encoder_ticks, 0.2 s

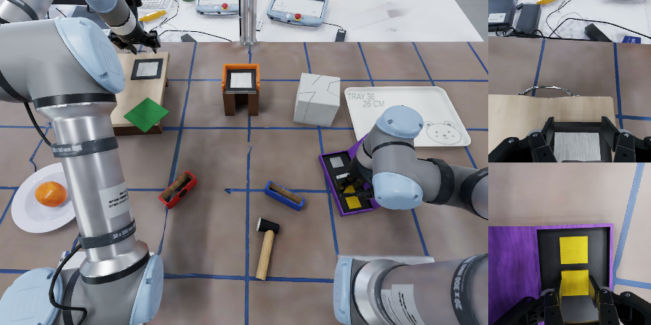R joints 79 -95 148 -143 -90 -202, 321 -301 22, 0 0 -100, -20 98 0, 35. L joints -81 -140 -43 -240 -88 184, 766 359 156, 47 4 -88, 8 -100 0, 62. Camera 4 -2 725, 49 2 -87, 2 -100 -1
2948,966,3730,417,1027,-248,35,1131,460,1560,-683,1046,4146,62

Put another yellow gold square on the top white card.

2949,930,3715,466,1027,-248,0,1131,460,1560,-683,1046,4146,62
